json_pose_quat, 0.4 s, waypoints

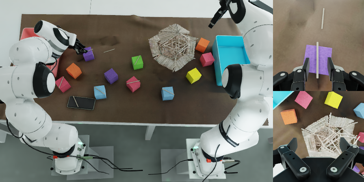R 593 -382 340, -11 22 -97, -79 58 22, 88. L 572 352 103, 23 -44 -87, -88 -47 0, 37. Camera -175 9 1197, 39 0 -92, 3 -100 1
{"right": {"position": [0.593, -0.382, 0.340], "rotation": [0.001, -0.442, 0.888, 0.123], "gripper": 0.088}, "left": {"position": [0.572, 0.352, 0.103], "rotation": [0.131, 0.827, -0.500, 0.220], "gripper": 0.037}}

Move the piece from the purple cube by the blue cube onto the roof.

{"right": {"position": [0.595, -0.382, 0.338], "rotation": [0.004, -0.442, 0.889, 0.121]}, "left": {"position": [0.572, 0.354, 0.102], "gripper": 0.036}}
